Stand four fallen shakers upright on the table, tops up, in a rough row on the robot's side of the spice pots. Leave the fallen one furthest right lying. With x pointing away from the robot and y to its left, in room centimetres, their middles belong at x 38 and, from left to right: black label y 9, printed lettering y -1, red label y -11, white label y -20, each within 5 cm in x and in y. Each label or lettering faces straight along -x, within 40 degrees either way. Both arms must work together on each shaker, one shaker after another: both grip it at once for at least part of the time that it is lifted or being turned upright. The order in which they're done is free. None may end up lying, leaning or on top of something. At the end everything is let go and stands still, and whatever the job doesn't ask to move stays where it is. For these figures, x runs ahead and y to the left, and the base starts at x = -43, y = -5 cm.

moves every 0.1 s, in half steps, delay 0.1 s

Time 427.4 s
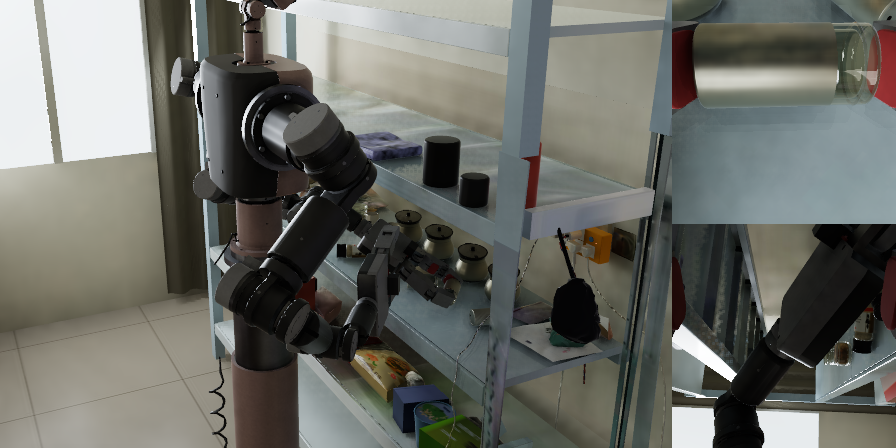C520 R529670669526497597501600503106e476637528 L570705694581551471465502406067e427652737 E500548

R495502506512500518500 L491476500496498498490e491506516
R497502507512502518500 L489476500495498498490e487506514
R497502507513502521500 L487478499488498497490
R496502509514500524500 L486478498480494496490
R497502507513500519500 L487484501483494495490
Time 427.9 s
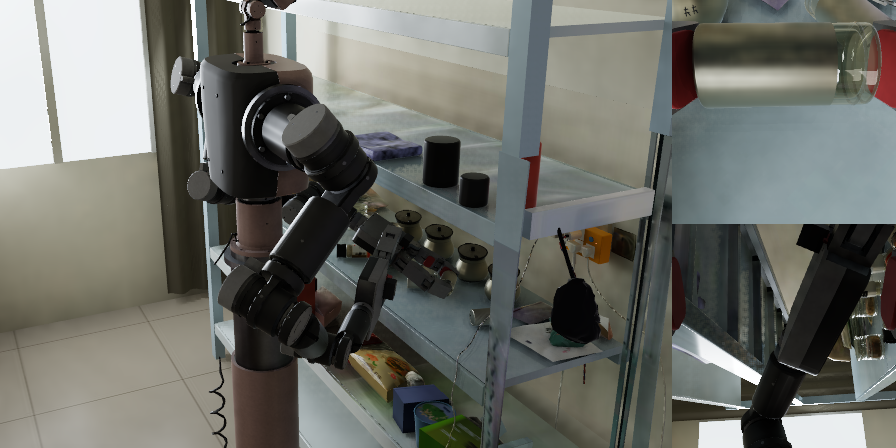C520 R528670670528492596483598514106e477640531 L567699693583547469467496406067e423653740 E500548

R497502507513500519500 L485488500482494496490
R496502509514500524500 L482482501476494496490
R497502507512500518500 L484486502480494496490
R497502507512500518500 L484488502482496496490
R496502509514498522500 L481484498476496496490
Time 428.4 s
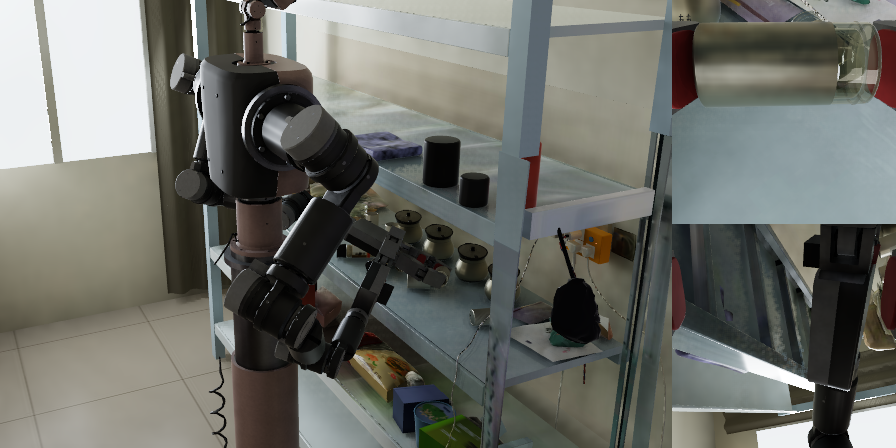C520 R527670672530485594465590525106e479643535 L563694693586536465471479407067e414653738 E500548

R494502508512498518500 L484488502480496496490
R496502509512498518500 L482490501479496497490
R496500509516498523500 L480486500476496496490
R497502507513498519500 L484488502480498496490
R497502507512498516500 L484488502479498497490
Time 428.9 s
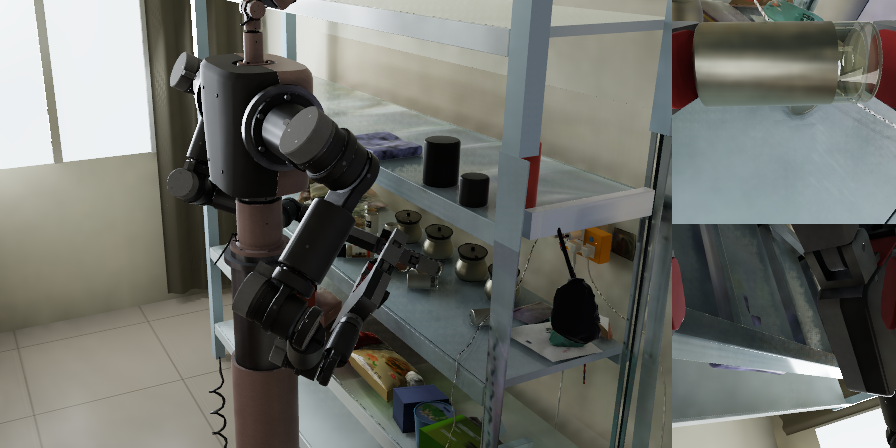C520 R526670674532479592448578536106e481647541 L559689692589524462473461412067e407653739 E500548

R496500509515496520500 L480484500475498498490
R498502510512496518500 L483490499479498497490
R499502508512498516500 L482490501479500497490
R497500507515496520500 L480486500476500496490
R496500509512496518500 L483488499482500496490
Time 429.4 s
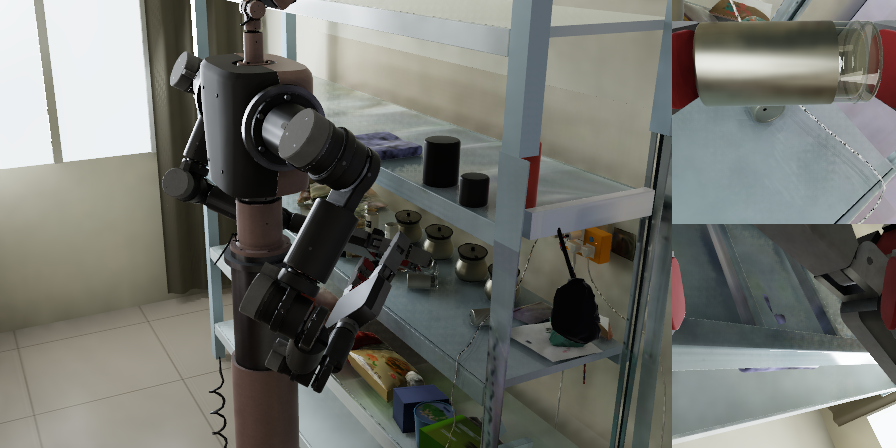C520 R525670676534473590435562543106e484650547 L554685692590512459472443423067e404653743 E500548

R499500508512496516500 L483488499479500497490
R499502506515496520500 L480484500475502498490
R499502508512496516500 L482490501480502500490
R499500508510496511500 L483488499479502497490
R498500505509496509500e493504530 L481484498475502498490
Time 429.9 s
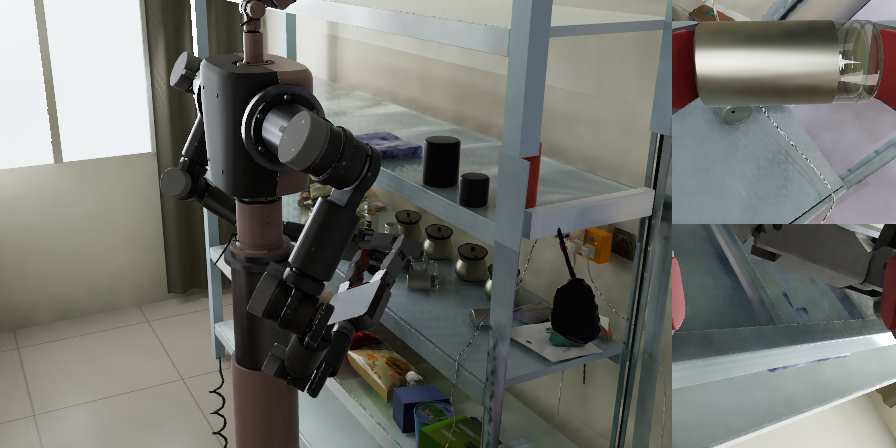C520 R524670678536467588424545547106e486653555 L549681693590502457471429436067e402653748 E500548

R498500505506498507500e488502523 L483490499479502497490
R502502505 L483486499479504497490
R500500504 L481486498475506498490
L483488499479504497490
R500500504 L485488500481504498490
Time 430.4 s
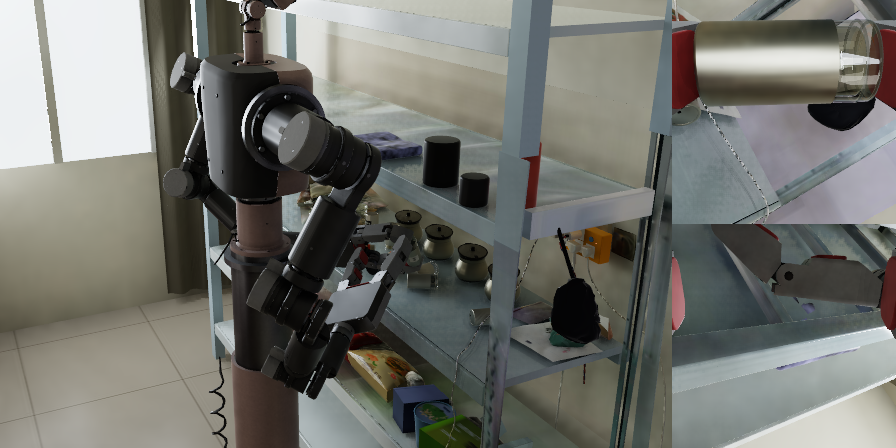C520 R524670679536466587422540548106e485653560 L544677692589489455467417455067e405653753 E500548

R500500504 L481484498475506498490
R498500504 L485488500478506499490
R500500504 L485488500481506498490
R500500504 L481484498477508497490
R501500503 L484488497478508499490
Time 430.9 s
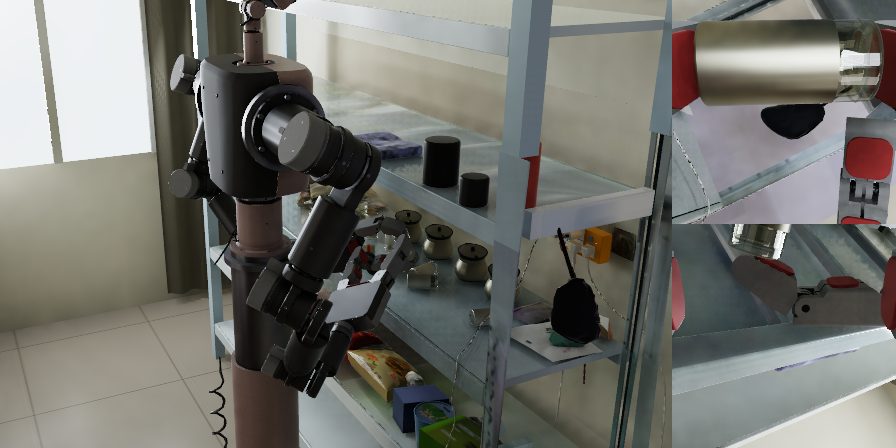C520 R524670680536466587422540548106e485653560 L539673693586477454463410475067e409654755 E500548

R501500503 L487488499481506498490
R500500504 L487488499483506499490
L488492497485506500490
L489490500486506498490
R501500503 L489490500487506499490
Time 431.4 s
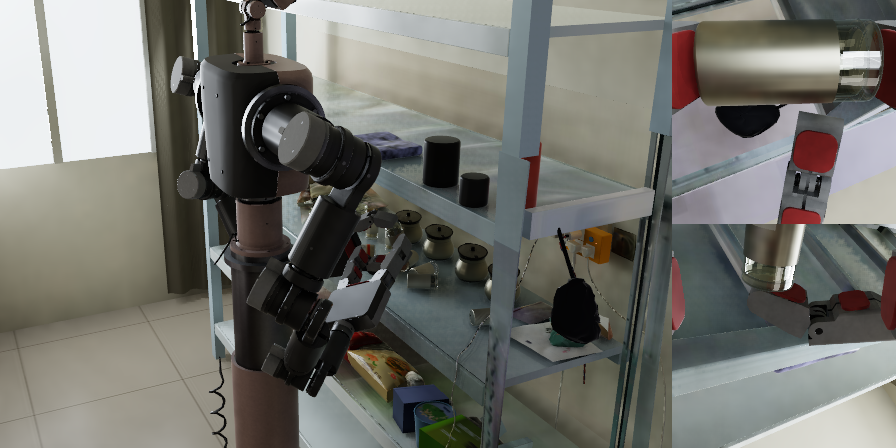C520 R524670680536466587422540548106e485653561 L535669692583468454461408494067e416654755 E500548

Re489498504 L490490498489504500490e510500483
Re489498504 L492494499489504500490e512500479
R502500501 L495494502489504500490
L494496499492504499490
R501500503 L494494499492504499490
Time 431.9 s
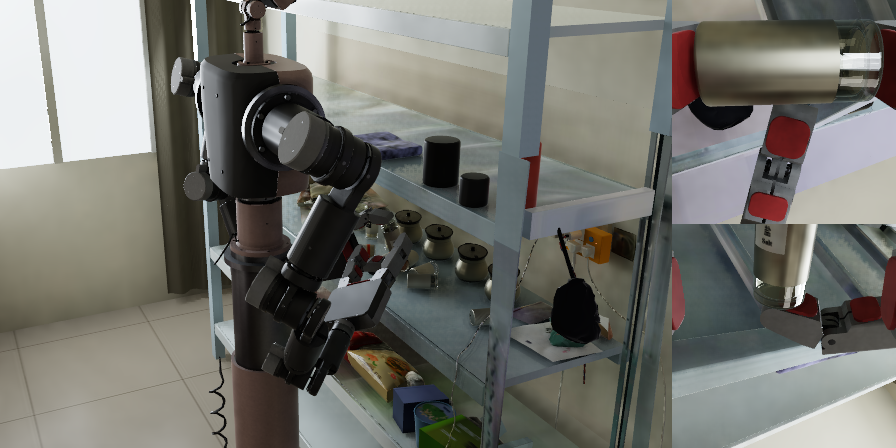C520 R525669681536465587422539548106e484653561 L533667692581463454461408505067e420654752 E500548

L496496498494502499490
L496496498
R499498502 L497496501497502501490
L496496500
L496496500
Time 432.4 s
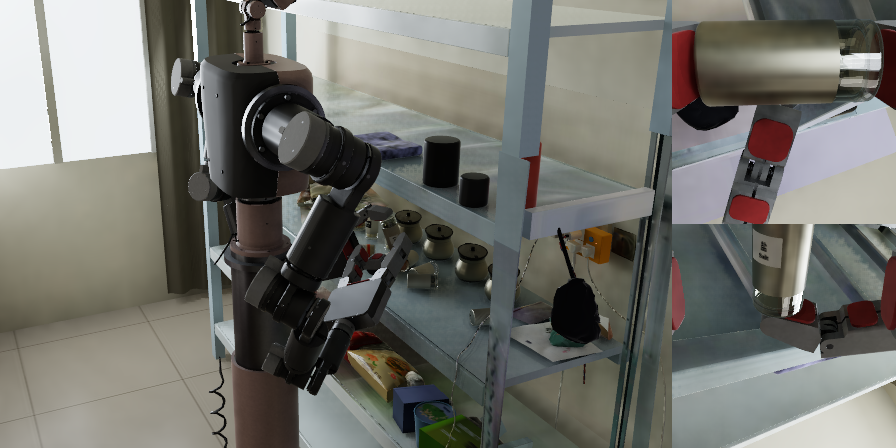C520 R524669681536466587422540548106e484653561 L532665692580460455460409510067e423654751 E500548

R501500503 L496498500498500499490
L496496500e502500490
L498496499498502499490
L498498504
L496500498
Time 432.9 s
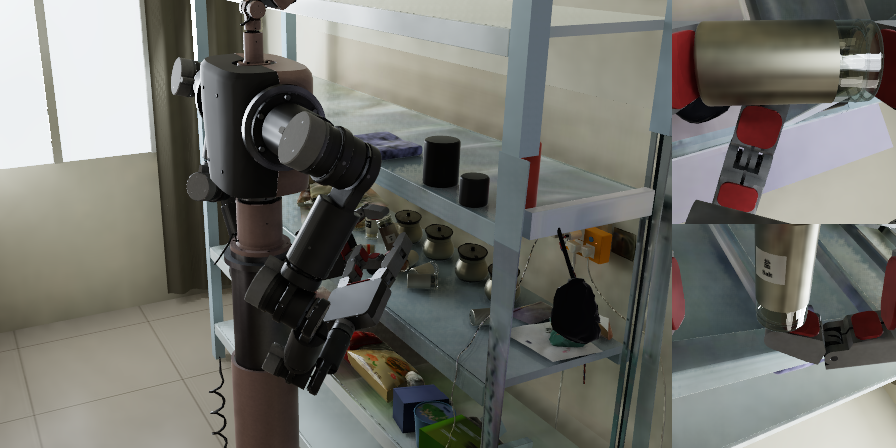C520 R524669681536466587422540548106e484653561 L530664691579459454460409512067e422654750 E500548

L496496500497500501490
L496498500
L496498500498502499490
R501500503 L497498501
L498498499
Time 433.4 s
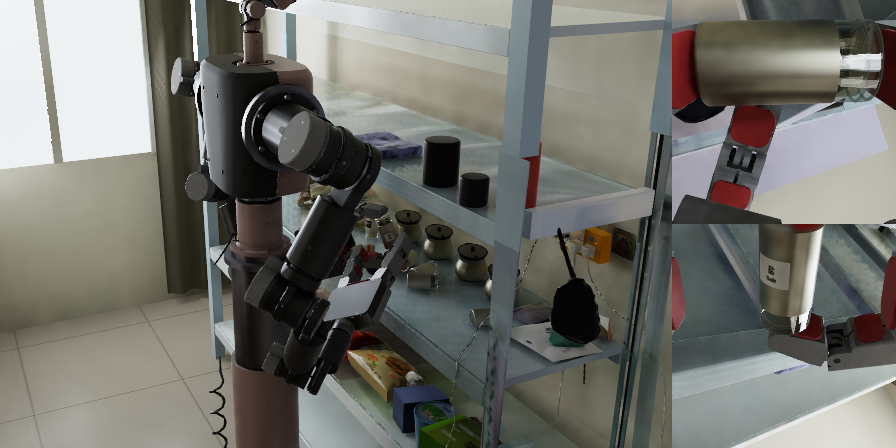C520 R525669682536466587422540548106e484653561 L529664692579459454460409514067e421654750 E500548

hold
hold
hold
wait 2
R501496507501500503462
R503492517502500505462
